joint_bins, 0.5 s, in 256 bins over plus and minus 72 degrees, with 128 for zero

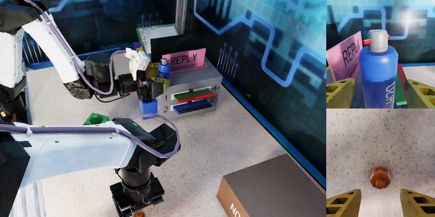R joints 20 92 58 -56 0 -71, 254 -212 52, 1 0 -100, 100 3 1, 44. L joints -35 110 45 67 -30 1, 448 94 175, 100 -9 3, -9 -100 0, 57. Camera 160 -514 658, 32 67 -67, 91 -41 3

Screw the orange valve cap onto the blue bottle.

128 130 126 131 127 202 119 128 128 128 128 128 128 158
